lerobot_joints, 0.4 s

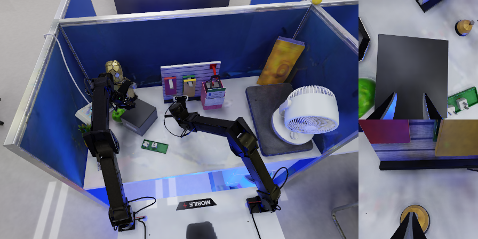R joints 40 134 98 -6 32 26, 511 16 71, 81 1 -58, 1 -100 -1, 0. L joints 4 132 135 -76 26 35, 506 263 159, 26 -43 -87, -60 -78 21, 31. Camera -131 96 939, 56 -7 -83, -12 -99 0
{"right_j1.pos": 40.4, "right_j2.pos": 133.6, "right_j3.pos": 97.6, "right_j4.pos": -5.8, "right_j5.pos": 31.8, "right_j6.pos": 25.7, "right_grip.pos": 0, "left_j1.pos": 3.9, "left_j2.pos": 132.5, "left_j3.pos": 134.6, "left_j4.pos": -76.4, "left_j5.pos": 26.1, "left_j6.pos": 35.4, "left_grip.pos": 35}

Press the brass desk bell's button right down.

{"right_j1.pos": 40.2, "right_j2.pos": 136.2, "right_j3.pos": 96.6, "right_j4.pos": -2.3, "right_j5.pos": 31.9, "right_j6.pos": 25.6, "right_grip.pos": 0, "left_j1.pos": 3.9, "left_j2.pos": 132.5, "left_j3.pos": 134.6, "left_j4.pos": -76.4, "left_j5.pos": 26.1, "left_j6.pos": 35.4, "left_grip.pos": 34}
